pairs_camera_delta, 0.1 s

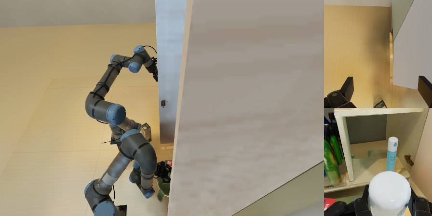R 94 511 1249, 88 43 22, -18 72 -67, 49. L -14 -229 1370, 48 56 67, 11 72 -69, 87. Camera 1739, 0 -66 -75

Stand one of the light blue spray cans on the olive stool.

R: position x=-20 y=+37 z=+38 rotation rx=+1.9 ry=-2.9 rz=+1.7 grip=-40
